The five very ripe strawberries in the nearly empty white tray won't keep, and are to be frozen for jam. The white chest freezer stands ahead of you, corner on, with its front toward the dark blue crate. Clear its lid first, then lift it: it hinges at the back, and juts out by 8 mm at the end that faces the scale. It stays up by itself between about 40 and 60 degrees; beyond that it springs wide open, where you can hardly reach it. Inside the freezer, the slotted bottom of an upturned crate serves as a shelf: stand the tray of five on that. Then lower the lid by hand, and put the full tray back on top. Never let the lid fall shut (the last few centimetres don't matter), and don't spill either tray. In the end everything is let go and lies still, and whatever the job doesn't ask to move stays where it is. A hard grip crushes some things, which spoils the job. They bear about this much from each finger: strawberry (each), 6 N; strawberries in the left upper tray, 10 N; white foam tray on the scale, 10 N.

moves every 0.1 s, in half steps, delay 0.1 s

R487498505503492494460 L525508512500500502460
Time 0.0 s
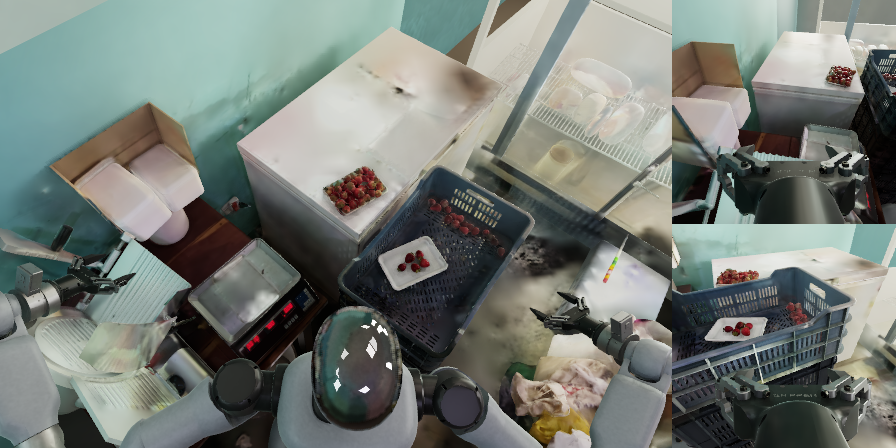C560 R658782356460558571588501548103e638751230 L373745363541559569586500449102e386725238

R475496508505484490460 L552516525502502502460
R465494511505480488460 L572520529502504502460
R465494513505482486460e510472503 L570520527502504504460
R465494513505482486460e510466501 L570518527502504504460
R465498511505480486469 L572520529502504502468
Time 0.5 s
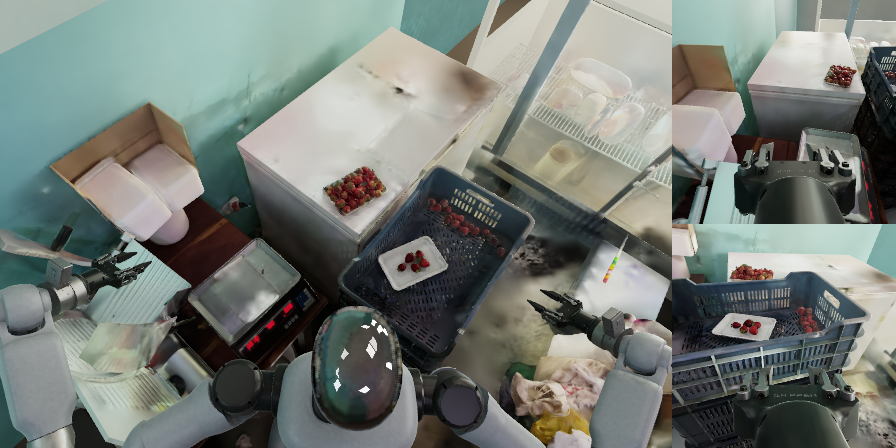C560 R652781358457559568581491558043e639749231 L385749369540559570586503449042e387728237

R467496511505480488484 L572520529502504502484
R465496511505480488495 L572520529502504504494
R465494513505480486500e511474507 L572520527
R465494513505480486500e511470507 L572520527502504502500
R465496511505482486500 L572520529502504504500e493490509
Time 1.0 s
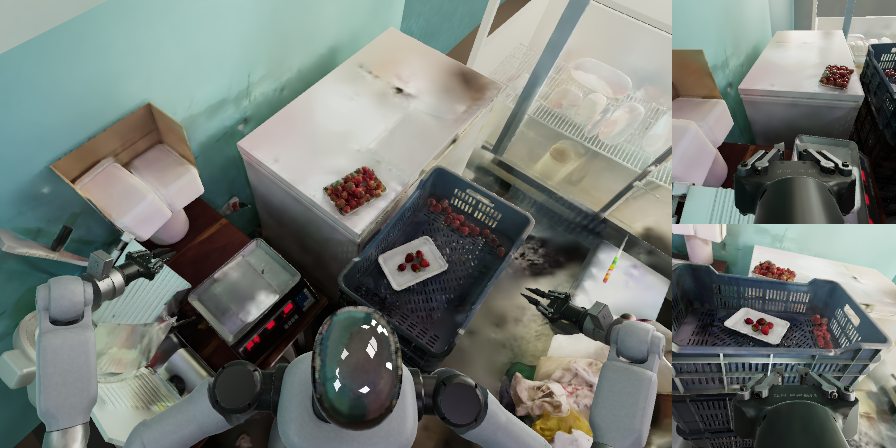C560 R644780361453561564568479570020e641745233 L401754377539559571585506448018e386731238

R467496511505482486500 L572520529e493484513
R465494511505480486500 L572522527502504504500
R465492511505480488500e513478513 L570522525
R465494511505480488500e511474511 L572520525502504502500
R467496511505480486500 L570520527502504504500
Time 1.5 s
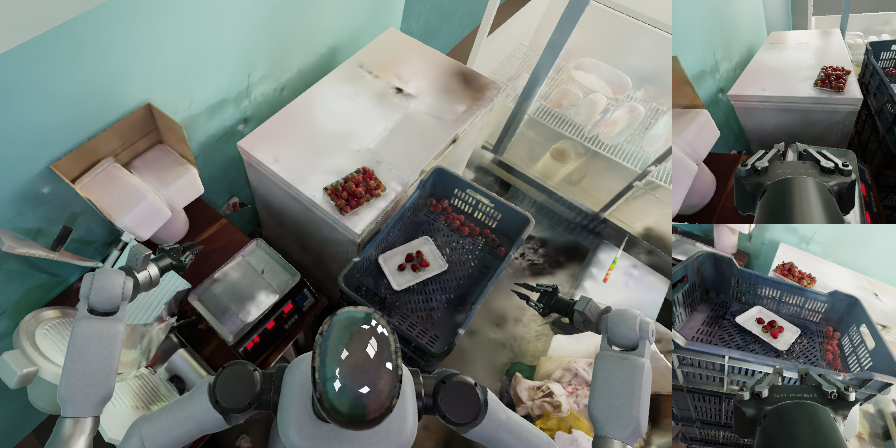C560 R637779363450563559553469579020e644741236 L417759385538559571584510447018e383730243

R465496511505482486500 L570520527e483486535
R465494513505482486500 L570522525500504504500
R465494513507480487500 L570522525502504504500
R465492513507480489500e512480517 L570522527502504504500
R467492511505480488500e512478517 L570522525
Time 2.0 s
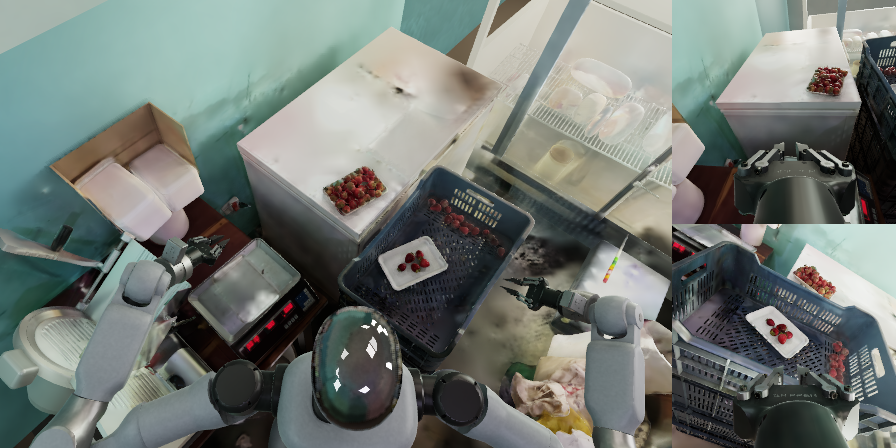C560 R629778365448566554536459584020e646739239 L433763392537558572583514446018e379729252

R465496511505480486500 L568522524500504504500
R465496511505480486500 L568522524
R465496511505480486500 L568522524502504504500
R467496511505480486500 L568520524503504506500
R467496511507480489500 L568522524503504506500
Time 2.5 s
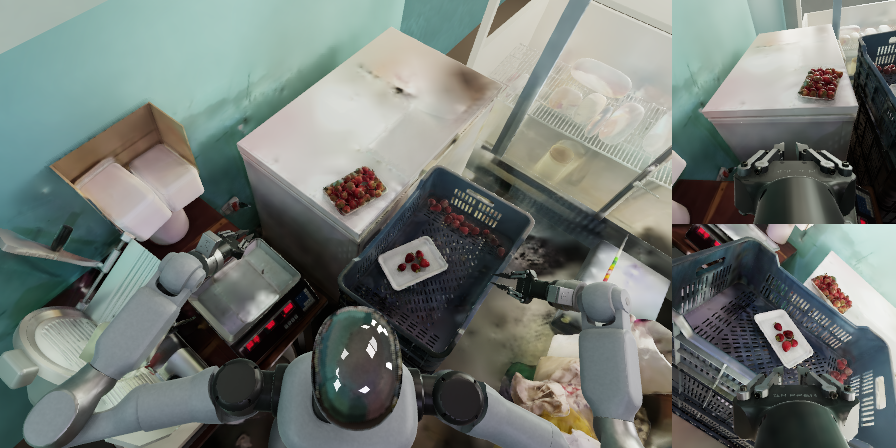C560 R622777368447570549517453586020e649736244 L449768400536559573582518445018e375727268

R467496511507480489500 L570522525503506508500
R469498511505482486500e510484521 L568524524505508511500
R469500513505482486500e510482523 L568520526507508513500
R471506511505480486500 L566520526507508515500
R471508511505480488500 L566522524505508514500
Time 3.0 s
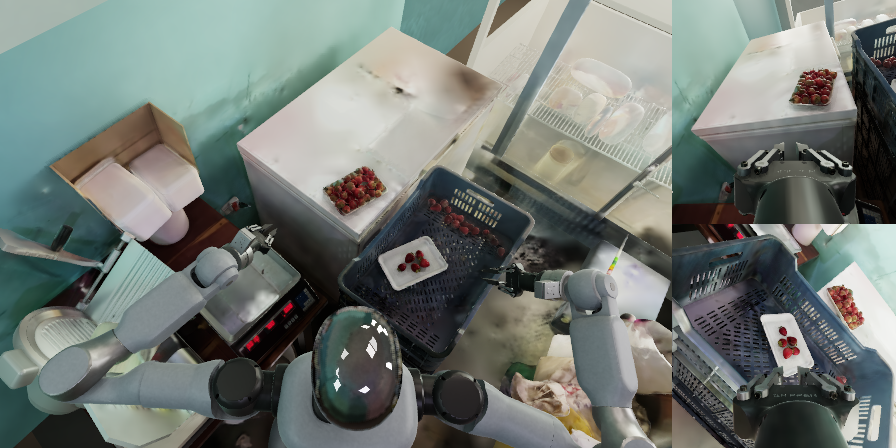C560 R615777371448573544497447585020e652733250 L465773407534557574577528443018e373728290

R473508514507482489500 L566520524505506514500
R470514515505486490500 L564518528505506514500
R468522515503488492500 L562520530507506515500
R468526515503490494500 L559520532507506515500
R470528515500490496500 L562526528505506514500e541468594
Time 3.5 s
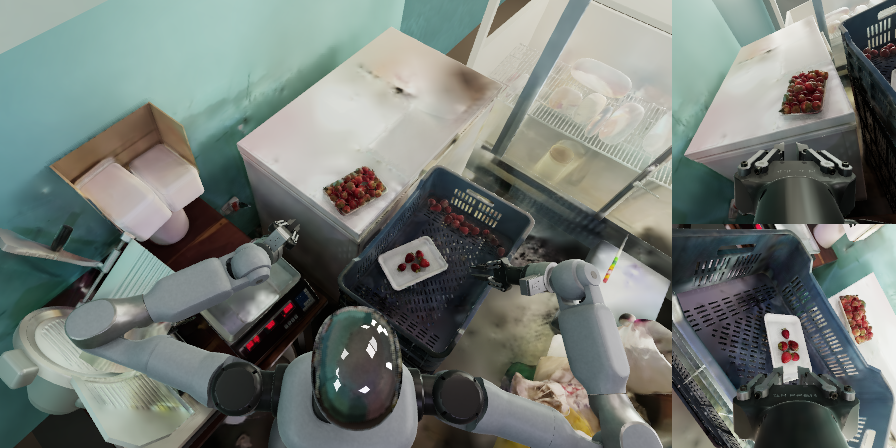C560 R609781375449576541482444581020e654732256 L482777415531557576569541441018e379725314

R472532516500490496500 L560522530507506513500e548460591
R476534518503490494500 L559518532509506513500
R481536514501492494500 L557520531507506515500
R479536514500492496500 L561520532507506515500
R479534514500492496500 L557522531507504515500e573460577
